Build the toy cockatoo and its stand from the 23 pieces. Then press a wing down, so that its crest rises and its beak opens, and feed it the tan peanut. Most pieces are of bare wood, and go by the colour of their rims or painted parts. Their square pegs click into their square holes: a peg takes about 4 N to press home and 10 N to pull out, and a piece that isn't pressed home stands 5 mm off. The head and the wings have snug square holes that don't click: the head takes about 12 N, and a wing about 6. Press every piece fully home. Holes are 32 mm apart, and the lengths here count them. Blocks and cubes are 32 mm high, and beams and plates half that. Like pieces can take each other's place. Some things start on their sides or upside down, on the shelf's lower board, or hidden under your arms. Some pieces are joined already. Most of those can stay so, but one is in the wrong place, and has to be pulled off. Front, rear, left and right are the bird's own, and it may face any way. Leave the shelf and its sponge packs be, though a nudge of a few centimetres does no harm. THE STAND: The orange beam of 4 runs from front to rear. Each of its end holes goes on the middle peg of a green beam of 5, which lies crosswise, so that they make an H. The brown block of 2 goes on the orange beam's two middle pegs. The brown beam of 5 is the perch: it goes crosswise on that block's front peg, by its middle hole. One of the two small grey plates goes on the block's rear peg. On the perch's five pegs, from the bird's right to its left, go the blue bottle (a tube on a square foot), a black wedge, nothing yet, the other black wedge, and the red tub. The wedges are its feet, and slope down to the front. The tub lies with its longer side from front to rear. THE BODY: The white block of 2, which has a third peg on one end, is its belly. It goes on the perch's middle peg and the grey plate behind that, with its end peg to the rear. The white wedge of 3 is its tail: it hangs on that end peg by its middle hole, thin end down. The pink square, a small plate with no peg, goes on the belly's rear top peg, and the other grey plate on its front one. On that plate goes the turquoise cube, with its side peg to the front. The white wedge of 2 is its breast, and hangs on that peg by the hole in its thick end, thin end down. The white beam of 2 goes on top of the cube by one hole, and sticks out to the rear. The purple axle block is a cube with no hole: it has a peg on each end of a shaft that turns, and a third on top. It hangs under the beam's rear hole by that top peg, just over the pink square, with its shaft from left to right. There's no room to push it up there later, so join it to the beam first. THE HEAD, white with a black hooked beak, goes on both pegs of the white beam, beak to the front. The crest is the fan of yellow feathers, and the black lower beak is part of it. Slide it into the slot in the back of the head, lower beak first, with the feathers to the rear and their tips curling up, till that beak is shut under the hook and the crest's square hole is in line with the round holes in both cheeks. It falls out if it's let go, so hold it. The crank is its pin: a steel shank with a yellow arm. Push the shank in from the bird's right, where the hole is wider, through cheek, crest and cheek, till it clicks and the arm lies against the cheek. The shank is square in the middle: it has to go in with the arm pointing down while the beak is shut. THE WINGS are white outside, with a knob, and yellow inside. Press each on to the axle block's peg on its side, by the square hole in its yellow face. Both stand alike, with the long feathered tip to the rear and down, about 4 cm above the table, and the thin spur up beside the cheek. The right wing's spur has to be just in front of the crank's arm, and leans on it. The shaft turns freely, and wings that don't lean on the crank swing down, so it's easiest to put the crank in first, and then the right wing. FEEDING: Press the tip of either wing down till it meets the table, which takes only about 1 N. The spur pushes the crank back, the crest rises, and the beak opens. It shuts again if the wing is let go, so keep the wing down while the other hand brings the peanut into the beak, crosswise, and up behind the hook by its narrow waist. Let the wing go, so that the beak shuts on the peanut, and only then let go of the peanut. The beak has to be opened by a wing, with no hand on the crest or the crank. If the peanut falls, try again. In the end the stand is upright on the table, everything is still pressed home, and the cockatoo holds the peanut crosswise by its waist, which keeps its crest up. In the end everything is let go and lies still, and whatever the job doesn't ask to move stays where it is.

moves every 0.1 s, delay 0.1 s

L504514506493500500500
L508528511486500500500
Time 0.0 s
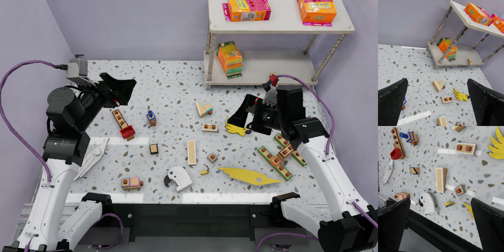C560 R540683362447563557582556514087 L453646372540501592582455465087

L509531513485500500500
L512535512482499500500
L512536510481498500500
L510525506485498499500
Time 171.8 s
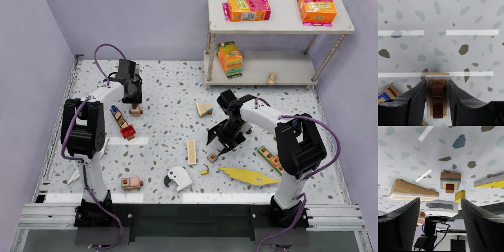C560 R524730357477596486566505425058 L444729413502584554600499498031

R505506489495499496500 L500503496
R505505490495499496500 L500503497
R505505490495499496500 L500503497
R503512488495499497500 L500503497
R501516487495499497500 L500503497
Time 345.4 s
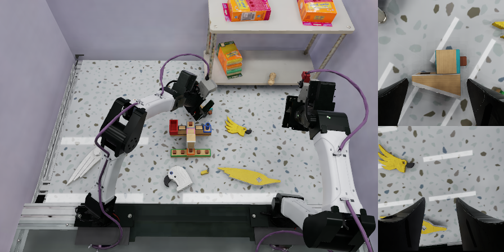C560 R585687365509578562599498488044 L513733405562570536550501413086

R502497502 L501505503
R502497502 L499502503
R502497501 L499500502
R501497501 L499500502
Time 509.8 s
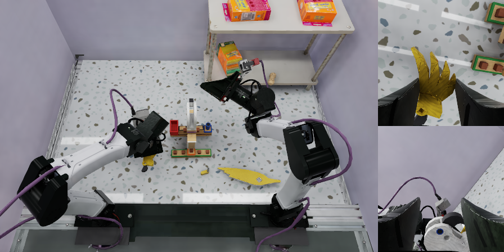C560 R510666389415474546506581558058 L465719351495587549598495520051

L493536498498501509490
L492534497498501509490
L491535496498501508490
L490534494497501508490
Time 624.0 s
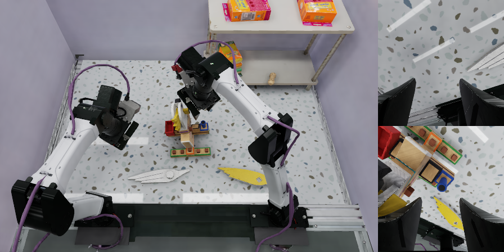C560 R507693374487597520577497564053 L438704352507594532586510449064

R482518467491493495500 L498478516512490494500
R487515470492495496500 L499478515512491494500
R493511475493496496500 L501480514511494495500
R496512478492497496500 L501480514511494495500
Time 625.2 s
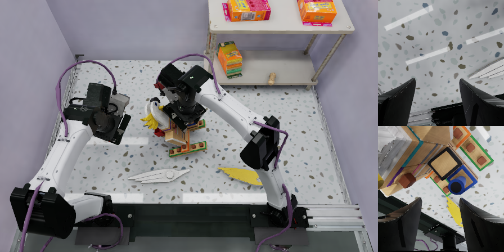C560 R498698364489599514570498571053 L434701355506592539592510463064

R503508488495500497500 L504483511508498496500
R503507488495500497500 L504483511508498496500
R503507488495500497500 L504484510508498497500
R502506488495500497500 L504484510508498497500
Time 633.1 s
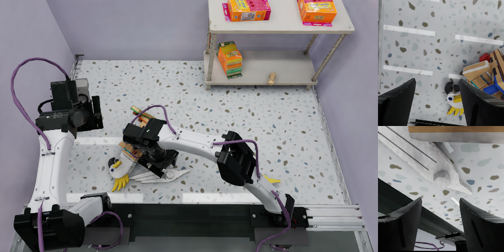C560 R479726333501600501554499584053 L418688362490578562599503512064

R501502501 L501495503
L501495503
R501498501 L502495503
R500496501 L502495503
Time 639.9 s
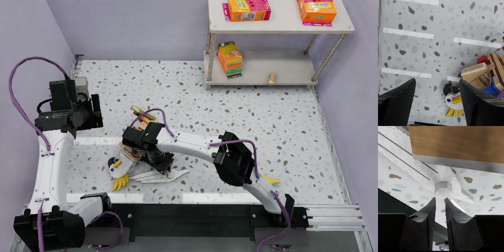C560 R477730333501600502553498585013 L418687363491576564599502512064

R504489500
R503490501
R501491502
R500491502
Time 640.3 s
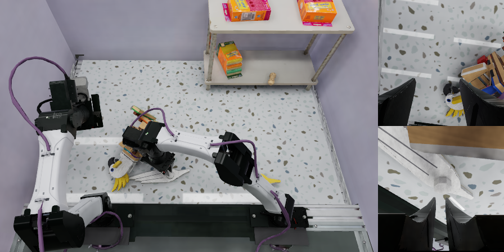C560 R479729332503600501553497585013 L418687363491576564599502512064

R499491502
R499491502
R499492502
R500493501
R500494501
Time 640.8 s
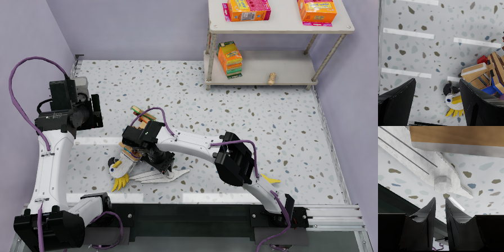C560 R478728332502600501553498585013 L418687363491576564599502512064

R500494501
R500494502
R500494502
R500494501
R500494501
R500494501
R500494502
R500494501
R500494501
R499494500
R499494501
R499494500
R499494501
R499494501
R499494501
R499494501
R499494500
R499495500
R499496500
R499496501
R501497501500500501540
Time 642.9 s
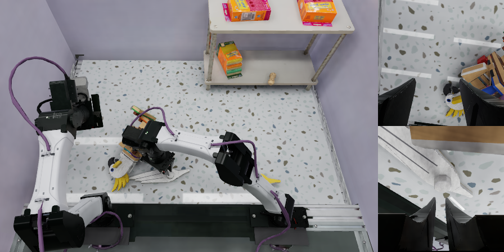C560 R478728332502600501553498585013 L418687363491576564599502512064

R502499501500500501540
R502505500500500501531
R501510500
R502509500
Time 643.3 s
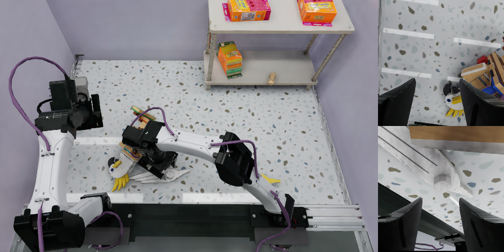C560 R479729332503600501553497585053 L418687363491576564599502512064

R499509502
R498509502
R498510502
R499510501
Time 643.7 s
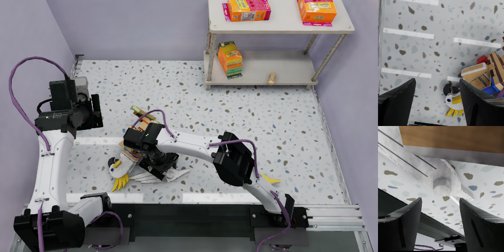C560 R479731332503600501553497585053 L418687363491576564599502512064

R501511501
R502513500
R504514500
R505514499
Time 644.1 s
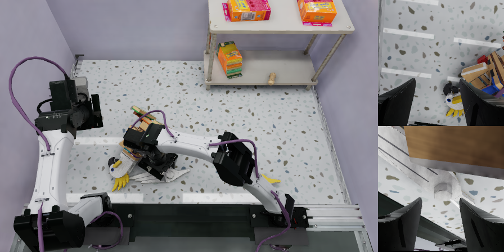C560 R478732333501600502553498585053 L418687363491576564599502512064

R506512499
R507512499
R507511498499500497500
R507511498499500497500
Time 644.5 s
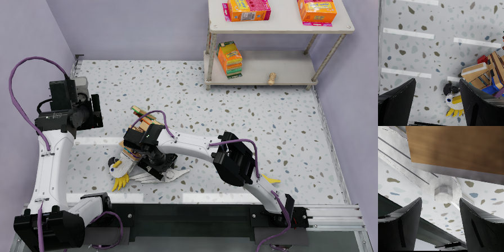C560 R477733333500600503553498585053 L418687363491576564599502512064

R507511498499500497500
R507511498499500497500
R507511498498500497500
R507511498498500497500
R507510498498500497500
R507510498499500497500
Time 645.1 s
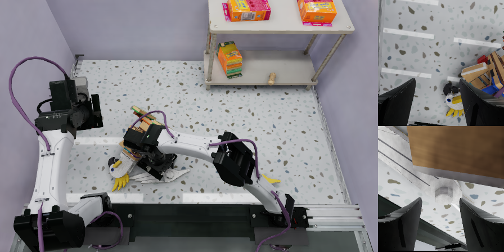C560 R477733333499600503553498585053 L418687363491576564599502512064

R507510498499500497500
R507510498499500497500
R508510498498500497500
R508509498498500497500
R508509498498500496500
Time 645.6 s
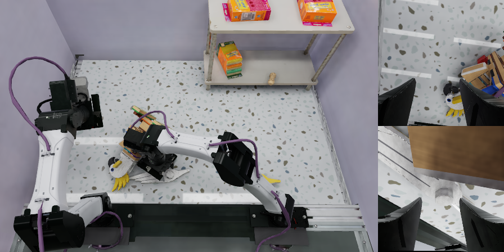C560 R477733333498600503553498585053 L418687363491576564599502512064

R508509498499500496500
R508509498499500496500
R508509498498500496500
R508509498498500496500
R508509497498500496500
R508509498498500496460
R508509498498500496460
R508509498498500496460
R507509497498500497483
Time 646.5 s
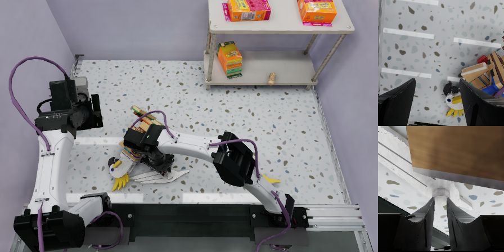C560 R477733333499600504552497585014 L418687363491576564599502512064

R506509496498501497489
R506510496497501497500
R506509496497501497500
R506510496497501497500
R506509496497501497500
R506509496497501497500
R506509496497501497500
R506509496497501497500
R506509496497501497500
R506509496497501497500
R506509496498501497500
R506509496498501497500
R506509496497501497540
R506509496497501497540
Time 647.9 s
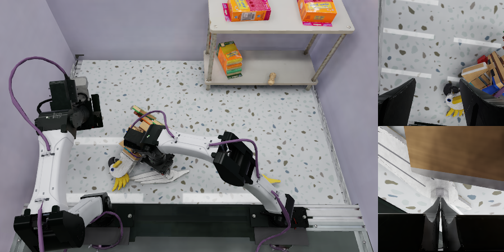C560 R477733334499600504552497585002 L418687363491576564599501512064

R506509496498501497540
R508509498499500496525
R508509499499500496521
R508509499499500496513
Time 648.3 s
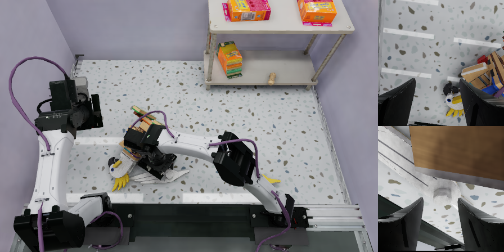C560 R477733333498600502552499585054 L418687363491576564599501512064

R508509499499500496500
R508509499499500496500
R508509499499500496500
R508509499499500496500
R506505500500500497500 L495487497502501497500
R504502502501500498500 L490473495503502494500
R502500503502499499500 L487465493504502492500
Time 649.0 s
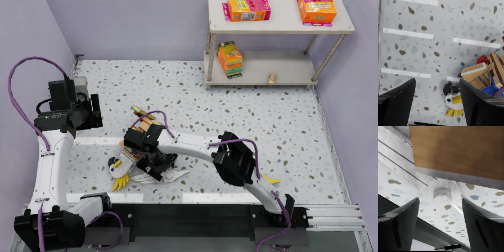C560 R477733333498600502552499585061 L417685363491576565599500513064

R504494501 L491461489505505491500
R506488500 L497465485504507490500
R508484499 L500471483502508490500
R510478497 L503468482504508490500
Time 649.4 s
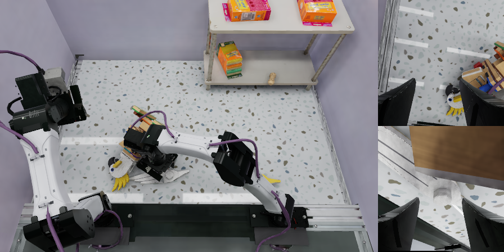C560 R477733333498600502552499585061 L410671362494570572598493516064

R512472496 L505467481505509491500
R513469495 L507470481505509491500
R513463495 L509468481507509492500
R511458496503500502500 L511468481508509492500
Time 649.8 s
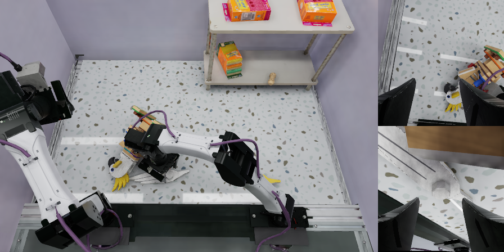C560 R479731332502600501552498585061 L406659358498563577598486513064

R510453496503500503500 L512471482508509493500
R510450496503500504500 L514472484508508493500
R509450496504500504500 L516479487506509494500
R507449496504500505500 L516483489505508494500
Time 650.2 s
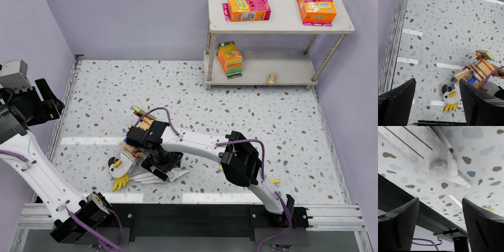C560 R484725330504600500552498585061 L405648353501555583598483510064

R505448496504500506500 L515488492504507495500
R506446495504500506500 L514491493503506495500
R513445491503500505500 L513495495502506496500
R521443487502499503500 L511497496501505496500
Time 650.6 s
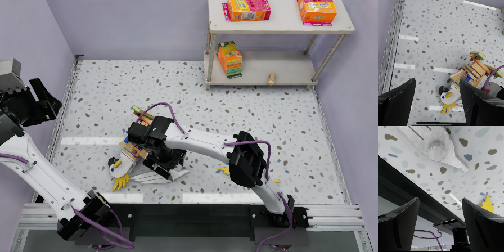C560 R486717329504600500552498585061 L406644351504551586598481507064

R522449486501499503500 L510499497501504496500
R526459485505496504500 L509501498500504496500
R529471485508492505500 L508501498500503497500
R518484491514489508500 L508501498500503497500
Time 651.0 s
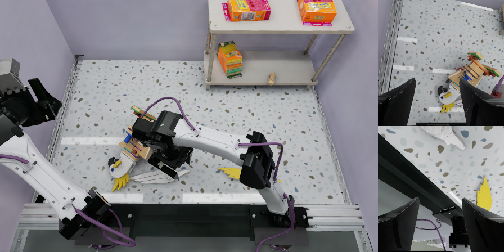C560 R493707326505600500552498585061 L407643350506550586598480505064

R499491503521488512500 L508501498500503497500
R476493516526488517500 L508501498500503497500
R464493523529489519500 L508501498500503497500
R458486526530491520500 L508501498500503497500
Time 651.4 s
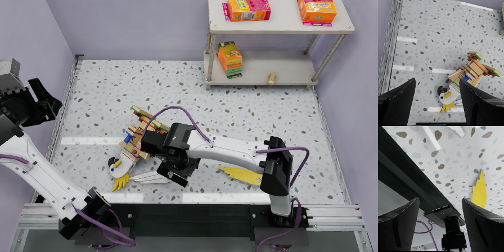C560 R498708322502599511544490589061 L407643350506550586598480505064

R455478526531493521500 L508501498500503497500
R451468526532495522500 L507501498500503497500
R450462526532496523500 L505501499
R449457526531498523500 L503501499
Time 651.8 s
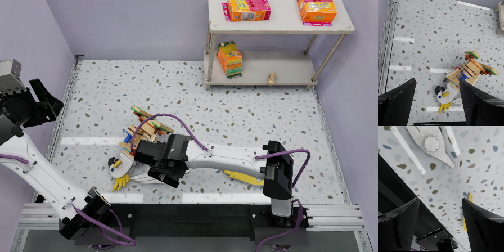C560 R488708327489594531539475589061 L408643350508550586598478503064

R448452526530500523500
R457454523525501520500
R453453525523502520500
R451457527521503520500
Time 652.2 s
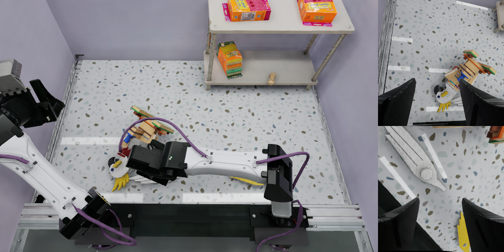C560 R477702331475584549541463583061 L409643350509550586597477502064

R449460528520504519500
R449467530518504518500
R452471531515504516500
R460473527513503514500
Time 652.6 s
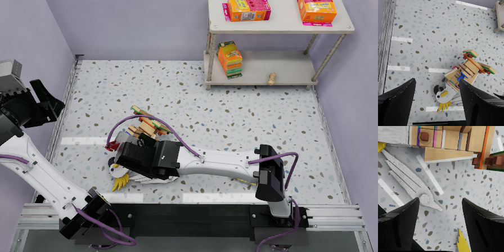C560 R466698337468574559546458578061 L409643350510550586597477502064

R467476528511504513500
R473478526510504512500
R475477527509504511500
R479476523509503510500
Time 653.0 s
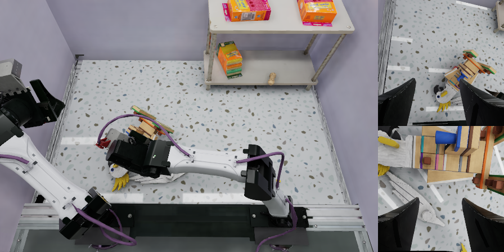C560 R458699341465570562548457576061 L409643350510550586597477502064

R481477520508503510500
R484477517508503510500
R483477517507503510500
R484478517507503509500
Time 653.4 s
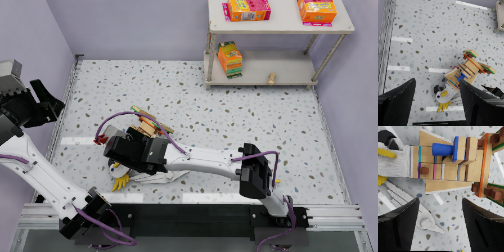C560 R455700344464569563549457576061 L409643350510550586597477502064

R484478518507503509500
R484478517507502509500
R485477515507502509500
R485477514507502509500
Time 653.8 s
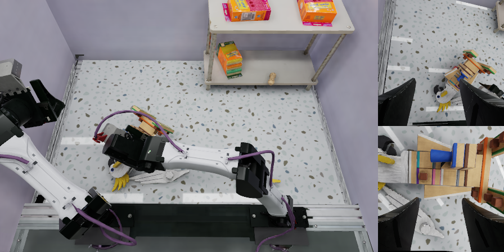C560 R454701346464568563550457575061 L409643350510550586597477502064

R486476513507502509500
R487476512507502509500
R488475511506502509500
R488475511506502509500
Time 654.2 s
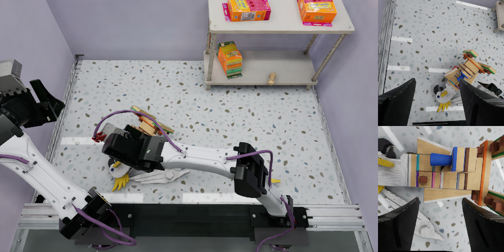C560 R453701347463568564550457575061 L409643350510550586597477502064

R489476510506502508500
R489476510506502508500
R489476510506502508500
R489476510506502508500
R489475510506502508500
R491477509506502508500
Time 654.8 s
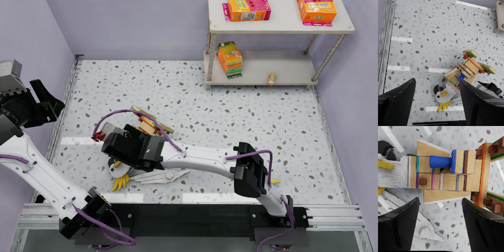C560 R452700348463567564551457575061 L409643350510550586597477502064

R494482508505503506500
R495484507505503505500
R496485507504503505500
R496485507504502505500
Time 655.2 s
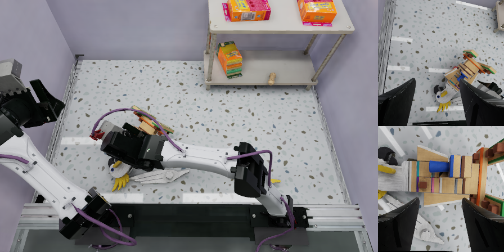C560 R451699348461566565551457574061 L409643350510550586597477502064

R496485507504502505500
R496485507504502505500
R496485507504502505500
R496485506504502505500
R496485506504502505500
R496486506504502504500
R497486505504502504500
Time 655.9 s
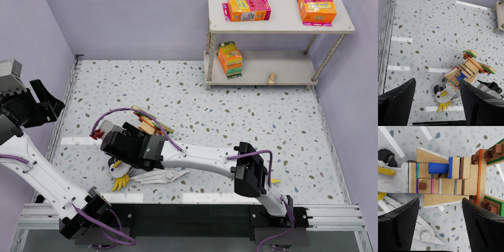C560 R451699348461565565552457574061 L409643350510550586597477502064

R498487505504502504500
R497487505503502504500
R497487505503502504500
R498488504503502503500
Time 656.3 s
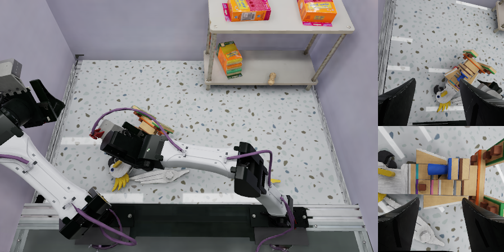C560 R451698349461564566553457573061 L409643350510550586597477502064

R498488504503502503500
R498489506504502503525
R497490508504502502525
R496492509504502502518
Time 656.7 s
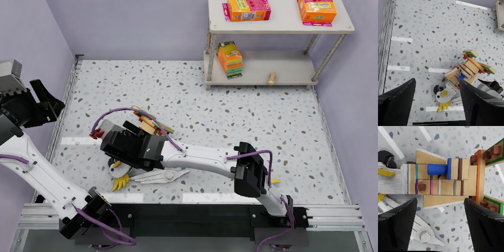C560 R451698349461564566553457573076 L409643350510550586597477502064

R495494510504502502500
R495495511504502502500
R494496511503502503500
R494493509503501503500
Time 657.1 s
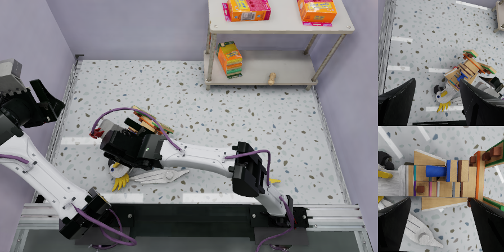C560 R450700350462564566553456573085 L409643350510550586597477502064

R494490508503501504500
R494488505503501504500
R494488504503501504500
R494488504503501504500
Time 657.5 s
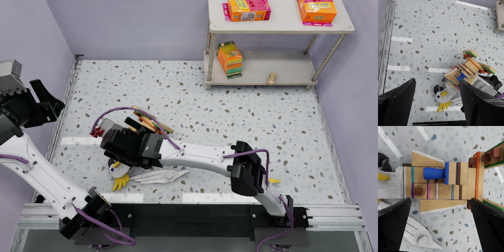C560 R450700351462564567553456572085 L409643350510550586597477502064

R495489504503501504500
R495490503503501503500
R495490503503501503500
R496490503503501503500
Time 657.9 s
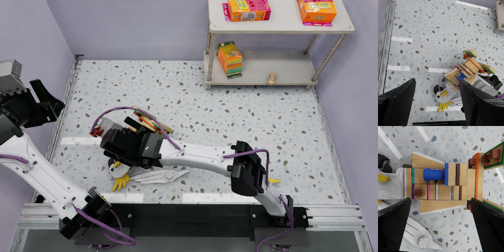C560 R450700352462564567553456572085 L409643350510550586597477502064

R496490503503501503500
R496490503503501503500
R496491503503501503500
R496491503503501503500
R496491503502501503500
R497492502502501502500
R497492502502501502500
R498493502
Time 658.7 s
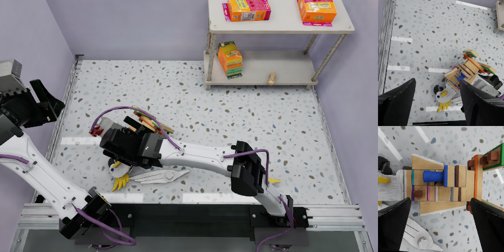C560 R449699352461563567554456572085 L409643350510550586597477502064

R498495502
R498495502
R498495502
R498495502
R498494502
R499494502
R499494502
R499494502
R496498506
R493503511
R490507516
R489509519
